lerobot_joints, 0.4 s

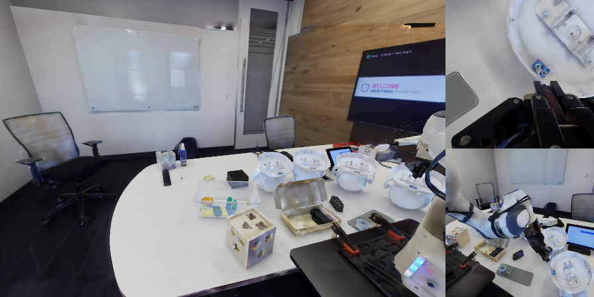R joints -122 44 61 -126 -89 149 -156, 315 -526 253, 17 -37 -91, -41 -87 27, 14. Camera -150 634 655, 89 -29 -35, -29 -96 3
{"j1.pos": -122.3, "j2.pos": 43.6, "j3.pos": 60.6, "j4.pos": -125.6, "j5.pos": -88.6, "j6.pos": 148.6, "j7.pos": -155.9, "grip.pos": 15}

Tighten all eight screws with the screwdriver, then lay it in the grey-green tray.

{"j1.pos": -122.4, "j2.pos": 43.1, "j3.pos": 60.7, "j4.pos": -125.9, "j5.pos": -88.6, "j6.pos": 148.8, "j7.pos": -155.1, "grip.pos": 0}
